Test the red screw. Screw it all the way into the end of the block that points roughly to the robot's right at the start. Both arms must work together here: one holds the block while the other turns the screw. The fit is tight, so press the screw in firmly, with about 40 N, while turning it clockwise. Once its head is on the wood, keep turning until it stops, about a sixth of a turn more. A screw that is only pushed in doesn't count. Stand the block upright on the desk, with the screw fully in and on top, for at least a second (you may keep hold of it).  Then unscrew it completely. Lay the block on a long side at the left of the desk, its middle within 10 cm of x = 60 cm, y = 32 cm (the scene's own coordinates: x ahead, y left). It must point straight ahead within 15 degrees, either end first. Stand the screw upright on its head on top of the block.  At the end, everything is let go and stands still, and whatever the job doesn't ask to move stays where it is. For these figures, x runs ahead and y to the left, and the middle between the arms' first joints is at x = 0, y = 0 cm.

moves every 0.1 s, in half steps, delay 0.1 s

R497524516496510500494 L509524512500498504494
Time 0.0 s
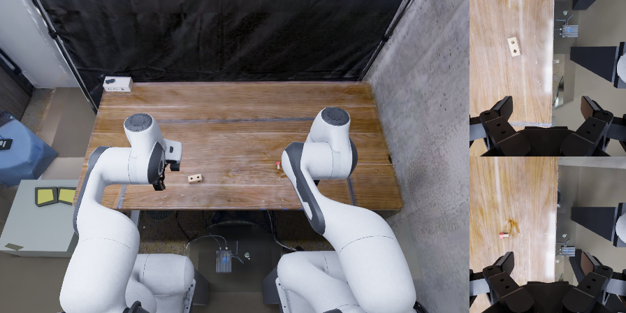C563 R566735355502600501502501400085e566653236 L440739352498600499500499400085e442653235

R492548534492520500494 L519548527500496508494
R490574550488528499495 L528574537497494512495
R490570546486524499500 L527574529493494512500
R490580552484526499493 L527584533491494512495
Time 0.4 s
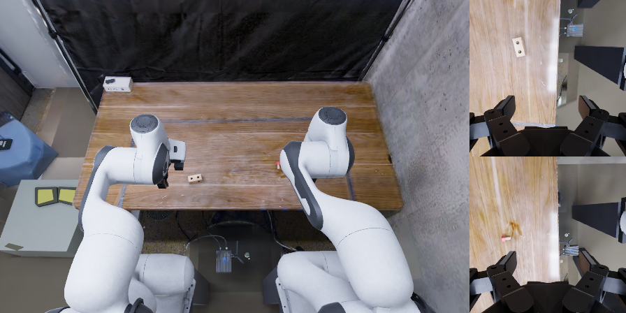C563 R565740359503600499492499400079e566651242 L443743355495600501502502400079e442651238

R489580558482530499493 L524588537491492514495
R489584566482534499494 L526594543493492516495
R490566554486526501500 L518576535493494514500
R489570558486526499494 L520578537493494514494
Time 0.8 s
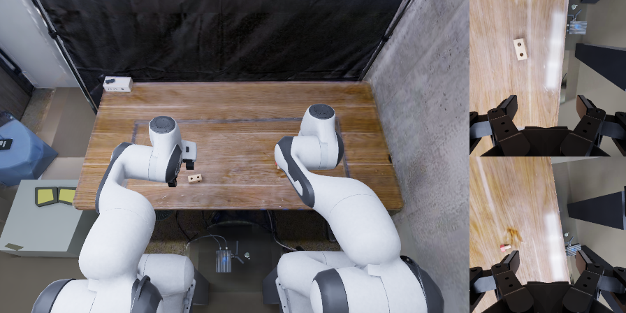C563 R564752366503600491478492403072e565646258 L448755360489599499505500400073e444647250

R489574560484530499494 L518578541495492514494
R487580563484534497495 L522582549495492516495
R488566551486526499500 L516568541495494514500
R487572555486526499494 L520574545493494514494
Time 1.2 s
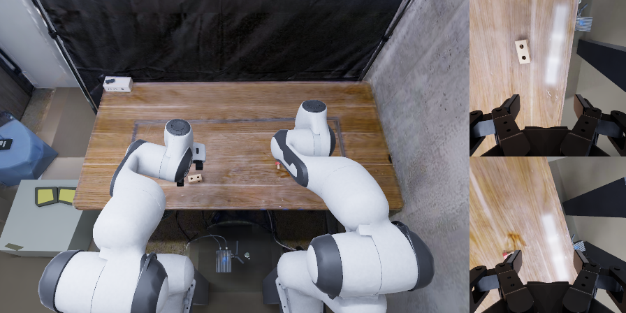C563 R563760371504599486466488407066e564645272 L451763364484599499507500400068e445646261

R489576558486528497494 L522578549495492514494
R489584564486532495494 L526586553495492514495
R492568554488526497500 L522572545496494510500
R491574556486526495500 L526578545496494510500
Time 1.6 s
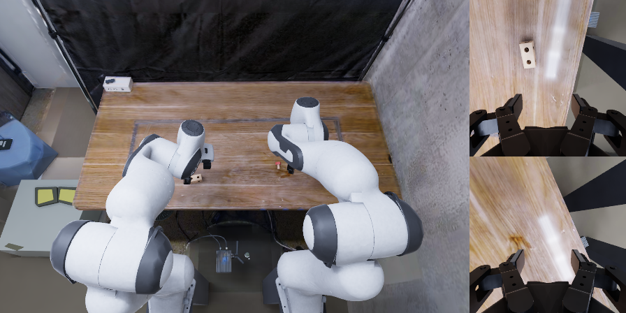C563 R561770378503598479452483414060e564647288 L455773370478597497510500401062e446645276

R491578560486528493500 L526582549495492512500
R491580562486530491500 L526586551497492514500
R494570554488524493500 L526576543496494510500
R496566548488520493500 L522574537496494508500
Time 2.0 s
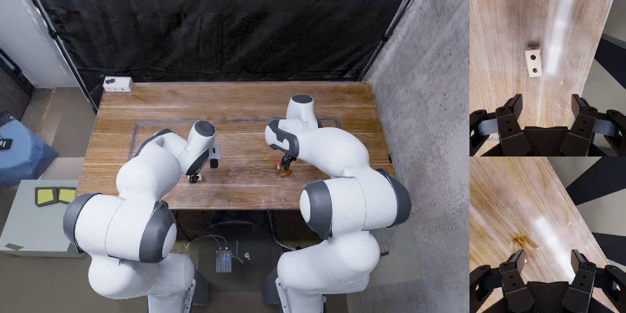C563 R559779385502596473441479422060e565650302 L458782375472596496513500401062e446647289

R498558544490518494500 L515568529498494506500
R498550538490516492500 L511562525498496508500
R499544532492514492500 L511554519500496506500
R499538528492510494500 L511548517500496506500
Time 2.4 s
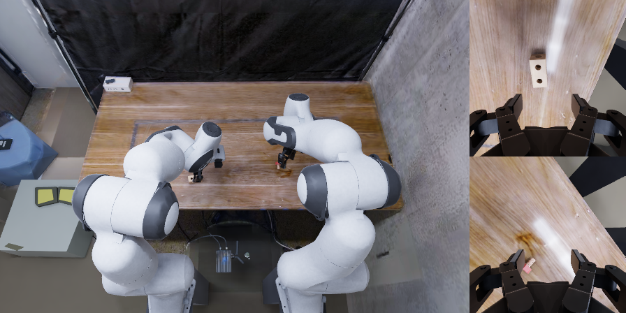C563 R559785389501596470434478428060e565654311 L459789377470595495515499401062e446650298

R499532522492508494500 L511542515
R499528518492508494500 L509538512
R501526516492508494500 L509536512500498504500
R501526516492506494500 L507536512
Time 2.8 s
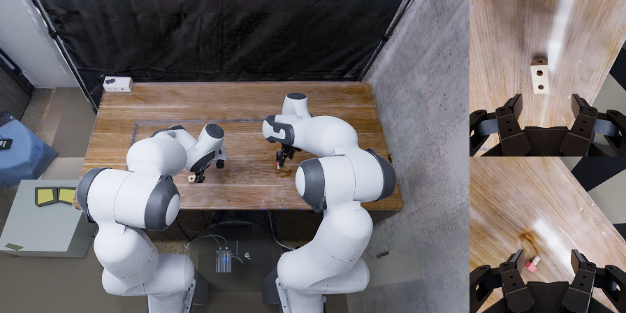C563 R558788392501595469431478431060e565657315 L460792378469595495516500401062e446651302

R501526516492506494500 L507536512500498506500
R501522512494504494500 L507532512
R504518508494504496500 L506528510
R504514506496502496500 L504522508
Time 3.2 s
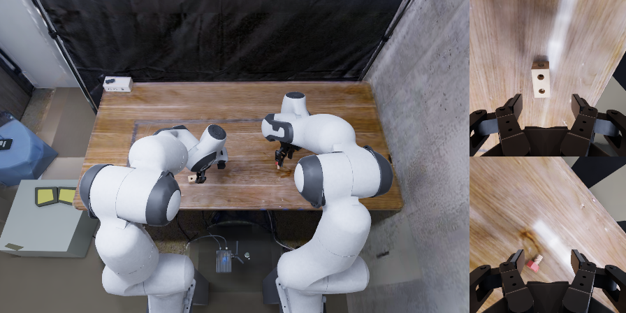C563 R558790393501595468430478432060e565658317 L461794378468594494517500401062e446652304

R506512504496502496500 L502518508
R506510502 L500516508
R506510502 L500516508
R504510502 L502516506
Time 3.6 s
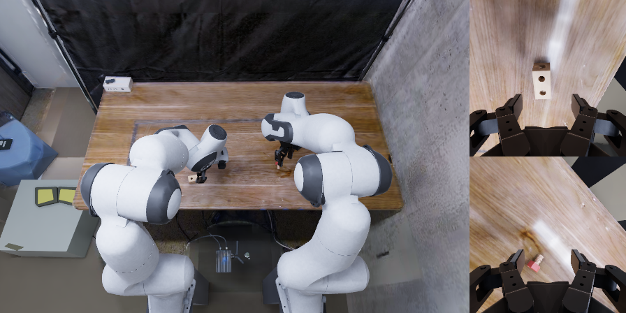C563 R558790393502594467429478433060e565659318 L460794379467594495517501401062e446653305

R504508502 L502514502
R502506502 L502508502
hold
L498496500
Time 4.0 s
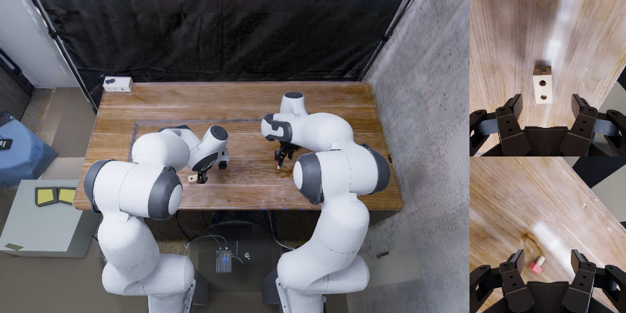C563 R558792393503594466429478433060e565659319 L461797379467594494517500401062e446654308

L496494500
R500496498 L496494498
R500496498 L496494496
R500496498 L498494496
R500496498 L498494496
R500496498 L498494498
R500496498 L498494498
R500496498 L498494498
R500496498 L492514502500498500492
R500496498 L486534505500498500492
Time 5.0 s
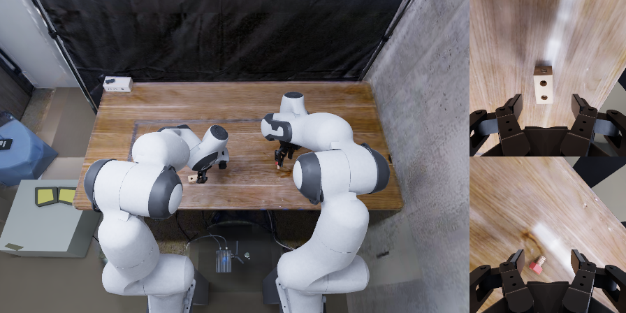C563 R558792394503594466429478433060e565660320 L460797380466594494517500402057e446654309

R500496498 L480552505500496500493
L480570503498494498500
L486582501498494496500
L490588502498496494500
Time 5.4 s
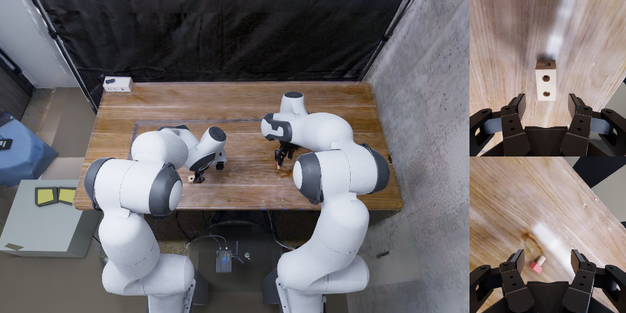C563 R558791394503594466429478433060e565660320 L456801380464593493519500402054e446656311

L498570504500498494500
L506550506
L512532511
L513520513
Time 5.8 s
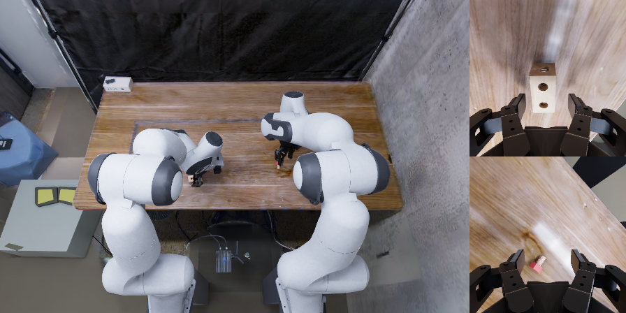C563 R558791394503594466429478433060e565659319 L454808379465593492520500402054e445659316

L511516513
L508516508
L504516502498500498460
L502512500498500498460
